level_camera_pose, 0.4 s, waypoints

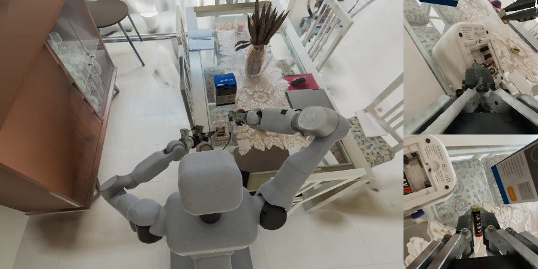R 165 1040 767, -25 77 59, 14 -58 80, 14. L 49 1085 694, 70 38 61, 71 -47 -53, 0. Camera 1143, -2 85 53, 100 3 0
R541760442475577559514442580014 L512771424570538561571453447000

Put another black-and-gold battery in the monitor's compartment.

R523763426461562568509429570000
